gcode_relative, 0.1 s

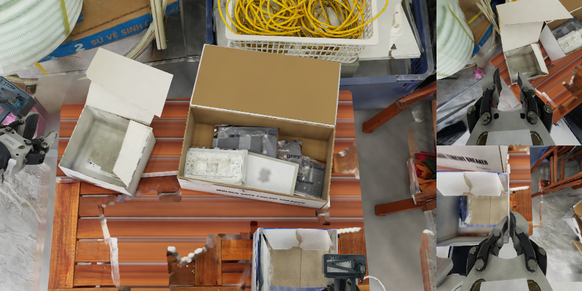R 228 -184 79, 70 -2 -71, 2 -100 4, 1. L 446 359 201, 64 -38 -67, -50 -87 0, 34. Camera 127 33 1111, 32 2 -95, 5 -100 0

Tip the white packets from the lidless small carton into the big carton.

T1 G91 G1 X-0.9 Y0.3 Z-0.4 A0.0 B0.4 C0.0 S24.0
T2 G91 G1 X0.0 Y0.0 Z0.0 A0.0 B0.0 C0.0 S34.0
